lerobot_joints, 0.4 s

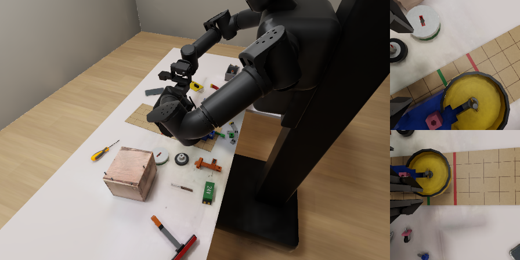R joints -64 -32 90 -93 -149 19 -75, 389 -69 142, -1 0 -100, -12 -99 0, 15. L joints -58 37 -88 -97 111 56 57, 348 110 90, 14 1 -99, -58 -81 -9, 107. Camera 57 743 851, 21 -65 -73, -95 -31 0
{"right_j1.pos": -64.3, "right_j2.pos": -32.4, "right_j3.pos": 90.2, "right_j4.pos": -92.6, "right_j5.pos": -148.8, "right_j6.pos": 18.6, "right_j7.pos": -74.5, "right_grip.pos": 14, "left_j1.pos": -57.7, "left_j2.pos": 36.9, "left_j3.pos": -87.7, "left_j4.pos": -96.7, "left_j5.pos": 111.1, "left_j6.pos": 55.8, "left_j7.pos": 56.9, "left_grip.pos": 100}

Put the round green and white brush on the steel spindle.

{"right_j1.pos": -67.2, "right_j2.pos": -32.4, "right_j3.pos": 93.3, "right_j4.pos": -93.1, "right_j5.pos": -150.2, "right_j6.pos": 17.0, "right_j7.pos": -72.8, "right_grip.pos": 15, "left_j1.pos": -68.1, "left_j2.pos": 30.6, "left_j3.pos": -92.6, "left_j4.pos": -82.4, "left_j5.pos": 97.1, "left_j6.pos": 74.7, "left_j7.pos": 31.7, "left_grip.pos": 100}
